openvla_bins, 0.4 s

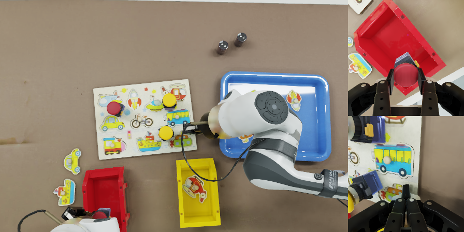R 50 45 850, -43 17 89, 90 -4 44, 1. L -193 266 714, -1 13 99, 81 58 -7, 40. Camera 867, 1 -14 -99

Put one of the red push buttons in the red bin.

128 128 128 128 128 128 1 128 130 147 128 128 128 1
